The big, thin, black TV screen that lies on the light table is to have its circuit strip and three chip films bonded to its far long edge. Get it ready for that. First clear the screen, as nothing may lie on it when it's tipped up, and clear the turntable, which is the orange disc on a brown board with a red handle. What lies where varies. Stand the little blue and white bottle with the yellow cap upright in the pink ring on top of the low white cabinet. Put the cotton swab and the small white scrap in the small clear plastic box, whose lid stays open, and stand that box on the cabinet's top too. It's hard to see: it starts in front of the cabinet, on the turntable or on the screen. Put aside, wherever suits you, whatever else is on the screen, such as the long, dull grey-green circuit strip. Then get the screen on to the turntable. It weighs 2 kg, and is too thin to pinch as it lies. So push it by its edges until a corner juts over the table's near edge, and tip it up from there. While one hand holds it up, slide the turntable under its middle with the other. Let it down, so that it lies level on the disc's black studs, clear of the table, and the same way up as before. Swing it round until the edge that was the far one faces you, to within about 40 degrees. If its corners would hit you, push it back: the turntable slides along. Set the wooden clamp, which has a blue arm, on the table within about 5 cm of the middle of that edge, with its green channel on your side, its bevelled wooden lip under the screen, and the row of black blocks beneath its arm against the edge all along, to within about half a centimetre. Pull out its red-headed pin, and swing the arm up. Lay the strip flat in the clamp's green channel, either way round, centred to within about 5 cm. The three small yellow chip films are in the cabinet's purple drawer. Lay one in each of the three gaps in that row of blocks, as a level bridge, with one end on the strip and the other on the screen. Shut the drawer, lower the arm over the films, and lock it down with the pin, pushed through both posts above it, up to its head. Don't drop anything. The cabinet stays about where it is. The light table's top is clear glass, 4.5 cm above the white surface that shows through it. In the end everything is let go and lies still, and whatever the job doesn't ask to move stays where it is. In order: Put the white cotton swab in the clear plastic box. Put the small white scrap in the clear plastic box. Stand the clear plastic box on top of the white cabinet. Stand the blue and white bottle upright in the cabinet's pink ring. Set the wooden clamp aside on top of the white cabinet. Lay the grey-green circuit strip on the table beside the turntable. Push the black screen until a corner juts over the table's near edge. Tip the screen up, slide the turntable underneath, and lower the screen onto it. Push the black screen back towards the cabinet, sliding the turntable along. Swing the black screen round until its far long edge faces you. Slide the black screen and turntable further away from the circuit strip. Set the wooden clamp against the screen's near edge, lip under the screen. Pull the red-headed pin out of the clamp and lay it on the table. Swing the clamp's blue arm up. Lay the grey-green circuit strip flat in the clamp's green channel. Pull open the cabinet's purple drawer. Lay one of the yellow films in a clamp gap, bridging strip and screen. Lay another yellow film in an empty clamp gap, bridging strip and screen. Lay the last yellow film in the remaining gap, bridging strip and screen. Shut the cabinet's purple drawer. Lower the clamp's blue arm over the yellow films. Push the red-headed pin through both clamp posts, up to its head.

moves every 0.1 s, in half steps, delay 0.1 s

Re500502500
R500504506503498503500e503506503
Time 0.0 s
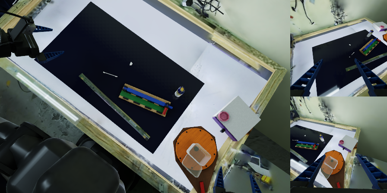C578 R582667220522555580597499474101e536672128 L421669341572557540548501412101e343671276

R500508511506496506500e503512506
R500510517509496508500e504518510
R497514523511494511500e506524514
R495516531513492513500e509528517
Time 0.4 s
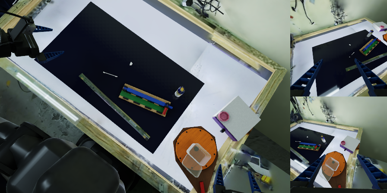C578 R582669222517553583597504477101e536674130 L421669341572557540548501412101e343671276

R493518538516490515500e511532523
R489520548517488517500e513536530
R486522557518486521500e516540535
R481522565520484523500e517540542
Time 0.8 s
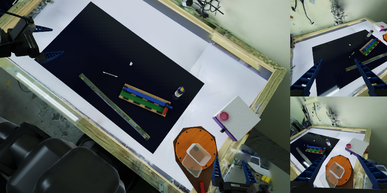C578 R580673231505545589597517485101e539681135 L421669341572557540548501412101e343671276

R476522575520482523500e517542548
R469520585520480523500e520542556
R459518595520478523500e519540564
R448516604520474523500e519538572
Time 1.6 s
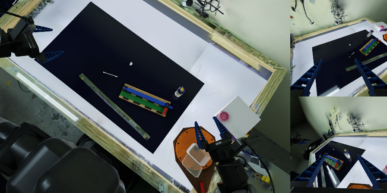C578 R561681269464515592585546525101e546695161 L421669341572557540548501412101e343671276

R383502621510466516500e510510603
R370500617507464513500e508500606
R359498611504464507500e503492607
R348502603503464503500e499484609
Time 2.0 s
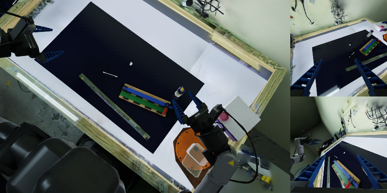C578 R537682293442505582571552547101e547697181 L421669341572557540548501412101e343671276

R341504590501464499500e493476606
R338514579497464494500e489468605
R338518567497466489500e485460600
R342528555497468483500e479456595
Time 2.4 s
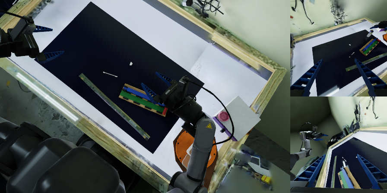C578 R505684310424506565558552563101e546692202 L421669341572557540548501412101e343671276

R349536542496470479500e475452591
R362546532494474475500e471448584
R378552523496476470500e469444577
R395558517497478466500e465442569
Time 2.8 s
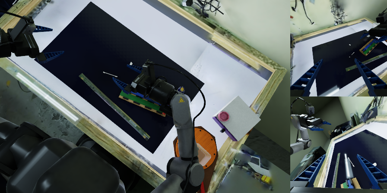C578 R476692318415521548552545572101e541682219 L421669341572557540548501412101e343671276

R415562515498480465500e462442564
R434562513500484463500e462444555
R453562513501488462500e462446547
R469556511504488462500e462446541
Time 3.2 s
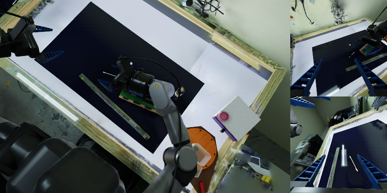C578 R460705321417542537552533578101e534671231 L421669341572557540548501412101e343671276

R486552514505490463500e462450536
R500546517507492465500e462454530
R507538518507494467500e465458524
R513530518507494470500e468462521
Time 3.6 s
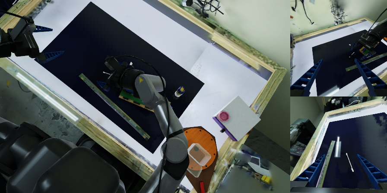C578 R457715324428560534553517583101e527662238 L421669341572557540548501412101e343671276

R516522518507496473500e470468516
R518516518507498476500e476474513
R517510514506498480500e480480509
R513506510503498486500e484486507
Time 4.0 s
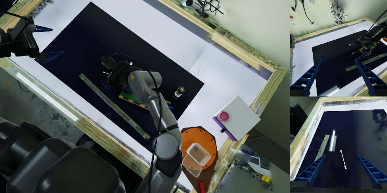C578 R460720327439571535553504585101e521656241 L421669341572557540548501412101e343671276

R507504507501498493500e490492504
R503502503e494496503
hold
hold
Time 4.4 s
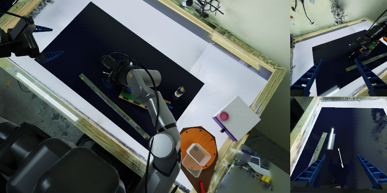C578 R462721329442573536553500585101e520654242 L421669341572557540548501412101e343671276

hold
hold
R499514499500500500460
R497528500500502500460
R497544497500502500460
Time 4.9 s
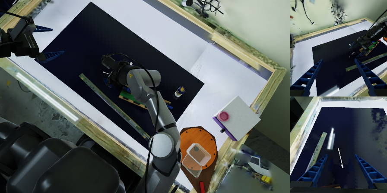C578 R462722329442573536553500585078e519655242 L421669341572557540548501412101e343671276

R496548496500500500463
R499542496500500500475
R499532499500500500490
R500522500
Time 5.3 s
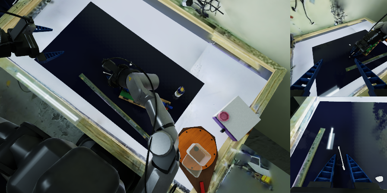C578 R461730328442573537553500585033e519659242 L421669341572557540548501412101e343671276

R500518500
R503510500
R501510499
R503510497
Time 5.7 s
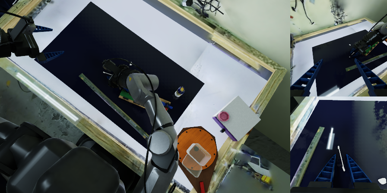C578 R461731329442572537553499585032e518661242 L421669341572557540548501412101e343671276

R503510497
R501510496
R501510496
R501510496
R501510496
R501510496
R501510496
R501510496
R501510496
R501510496
R501506496499500499467
R501502496499500499467
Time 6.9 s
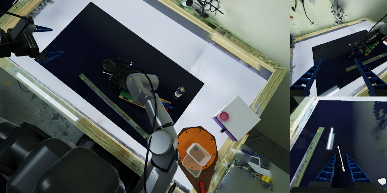C578 R461731329442572537553500585026e518661242 L421669341572557540548501412101e343671276

R506500497499500499481
R507500499
R506500500
hold
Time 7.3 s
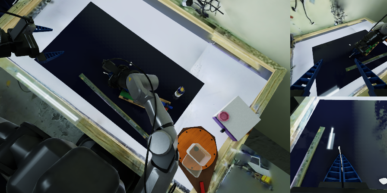C578 R461731328442573536553500585004e519660242 L421669341572557540548501412101e343671276

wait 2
R503474500
R503448500
R511418491
R521404479500502497497
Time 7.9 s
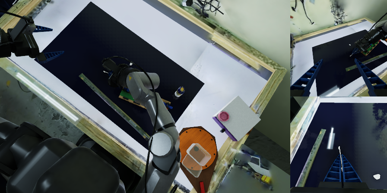C578 R462725328442573536553501585004e521655241 L421669341572557540548501412101e343671276

R544412462499504496497
R558430447499502493497
R575462433496504493497
R577478427496504493497
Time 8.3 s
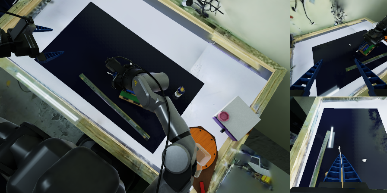C578 R471709319445576536555501583003e530642233 L421669341572557540548501412101e343671276

R582492423496506493497
R582494423496506493497
R583496422496506493497
R583496422494506494497
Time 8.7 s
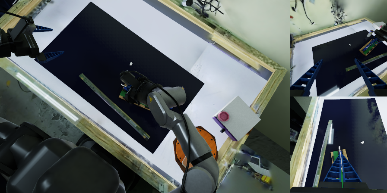C578 R488707303450579535559501581003e542634218 L421669341572557540548501412101e343671276

R583496422494506494497
R583496422496504493497e541500416
R583496422496504493497e536506415
R579496423496506496497
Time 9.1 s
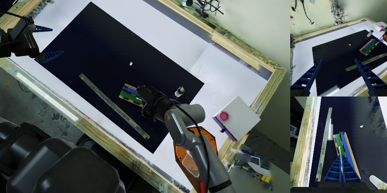C578 R505707287456583534561501579003e550632202 L421669341572557540548501412101e343671276

R580496422494506494497
R583498422494508494497
R582498423496508493497
R582498423496506493497
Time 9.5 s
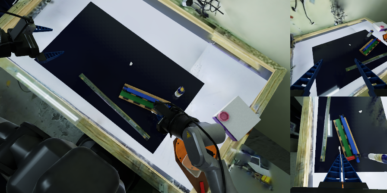C578 R522706271461586532565501576003e555632185 L421669341572557540548501412101e343671276

R582496423494506494497
R583496422494506494497
R584498423496508493497
R584498423496508493497
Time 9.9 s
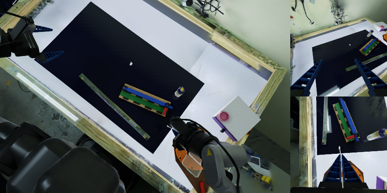C578 R539705255466589530567501574003e555633170 L421669341572557540548501412101e343671276

R583498422494506494497
R584498423494508494497
R579498429494508494497
R573498432496508496497
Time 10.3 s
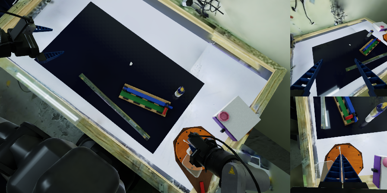C578 R556705239472592527570500571003e553634159 L421669341572557540548501412101e343671276

R555500447497506497497
R541502462497504497497
R520502483
R507502493
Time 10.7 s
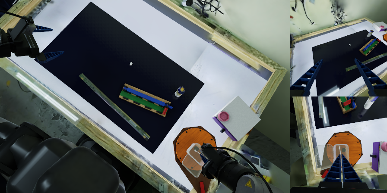C578 R566704230475593526572500569003e552635155 L421669341572557540548501412101e343671276

hold
hold
R500510500500496500497
R500520503500494500497
R500534506500494500497
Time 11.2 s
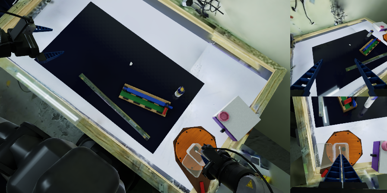C578 R566705229475593526571500570003e552635155 L421669341572557540548501412101e343671276

R500544506500494500497
R499550501
R497550500
R497548497
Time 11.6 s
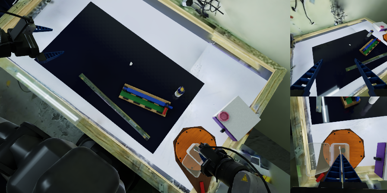C578 R567714230474593526569499572003e553636156 L421669341572557540548501412101e343671276

R497544497
R499534499
R497526500
R497514500500500500514
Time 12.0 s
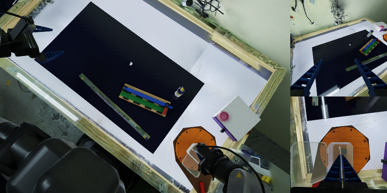C578 R567721230474593526569499572003e553637157 L421669341572557540548501412101e343671276

R497506500500500500508
hold
hold
hold
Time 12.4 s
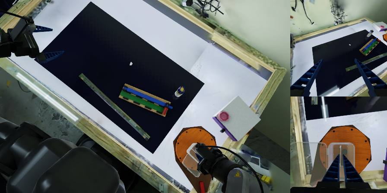C578 R566722230474593525569500572009e553638158 L421669341572557540548501412101e343671276

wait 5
R500484500
R500466500
R501440504
R503424506
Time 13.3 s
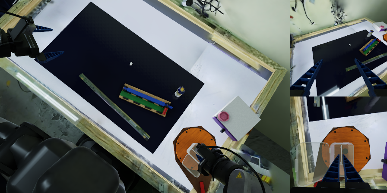C578 R566718229474593524569501572009e553637157 L421669341572557540548501412101e343671276

R503414508
R503412508
R482436538504506499500
R459462570507514501500
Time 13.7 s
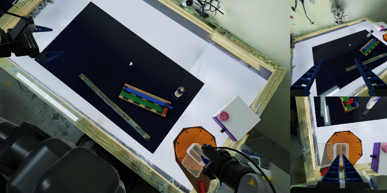C578 R566703231474593525571501571009e552635157 L421669341572557540548501412101e343671276

R440486589507516501522
R435496594508518500522
R433504594508516500512
R434508592508518503500
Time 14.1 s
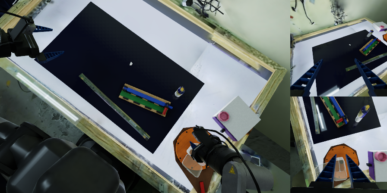C578 R555700248477592533581498559030e553633163 L421669341572557540548501412101e343671276

R433512591508518503500
R433516588507516501500
R431518589507516501500e507504566
R433518591507518501500e506506574
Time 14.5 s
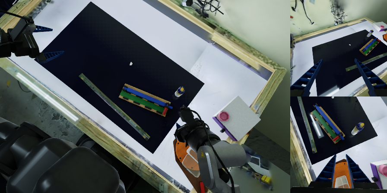C578 R542703267482589542589496546030e554631174 L421669341572557540548501412101e343671276

R428520589508518503500
R428520589508516503500
R428520589507516501500
R431520589507518501500
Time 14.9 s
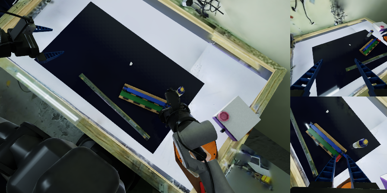C578 R529706286488586550595496531030e553631190 L421669341572557540548501412101e343671276

R431518589507518501500
R434518589507518501500e468518598
R433518591507518501500e462528598
R428522589507518504500
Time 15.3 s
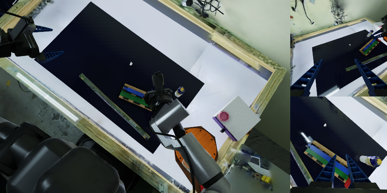C578 R517710305495583556599496515030e546632210 L421669341572557540548501412101e343671276

R428522589507518501500
R433524588507518501500
R434524589507518501500e431548584
R435526588507520501500e425560578
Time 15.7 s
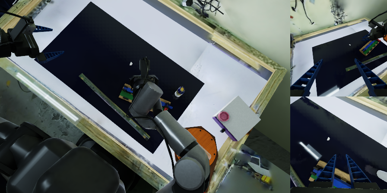C578 R504714323503580560600497500030e534637228 L421669341572557540548501412101e343671276

R431528581506518506500
R435526577504516504500
R455516560506514503500
R463512543504510501500e448544527
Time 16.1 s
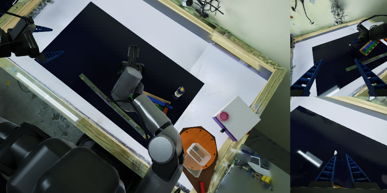C578 R492719340509577563599499486030e519647241 L421669341572557540548501412101e343671276

R483508520e476532513
R487508504
hold
hold
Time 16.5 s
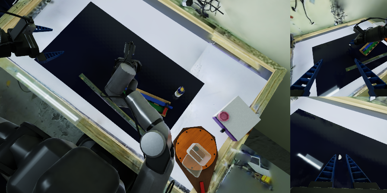C578 R490720344512576564599499483030e513652244 L421669341572557540548501412101e343671276

R494500500
R494500500
hold
hold
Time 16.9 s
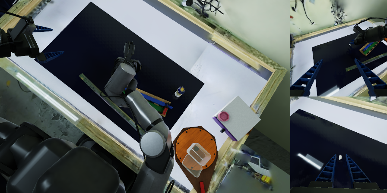C578 R489720344511576564599499483030e513652244 L421669341572557540548501412101e343671276

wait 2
R499514499
R499528499
R499540499500502500500
R501544499e501548501
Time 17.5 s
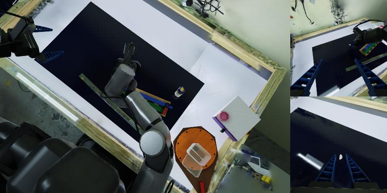C578 R489723344512576564599499483030e512654245 L421669341572557540548501412101e343671276

R497540497
R497534497
R499520501
R501516499e503534497
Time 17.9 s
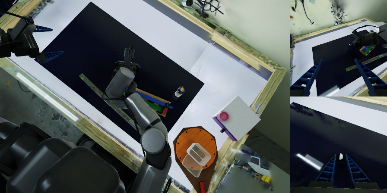C578 R489730343512576564598500482030e512661245 L421669341572557540548501412101e343671276

R501508499e504530496
R494508497
R496504499
R497504497
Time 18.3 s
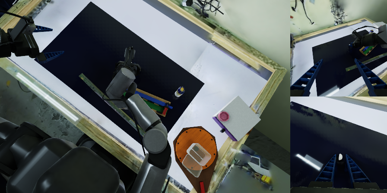C578 R489731344512576564598500482030e513664244 L421669341572557540548501412101e343671276

R497504497
R497504497
R497504497
R497504497
R497504497
R499504499
R499504499
R499504499
R499504499
R499504499499500501469
R499504499499500501469
R503504497500502500482
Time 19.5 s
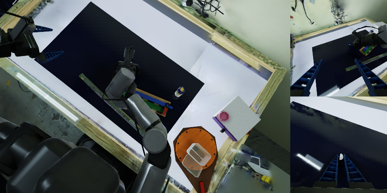C578 R488731344511576564598500483014e512664244 L421669341572557540548501412101e343671276

R504502499500500500490
R504502499499500499490
R504502499499500499490
R504502499
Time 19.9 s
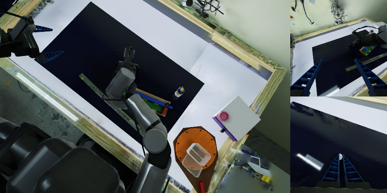C578 R488731344511576564598500483010e513664244 L421669341572557540548501412101e343671276

R504502499
R504502499
R504502499
R503502497
R503502497
R504502499
R504502499
R504502499
R504502499
R504502499
R504502499
R504502499
R504476499
R504450499
R515422487501502501490
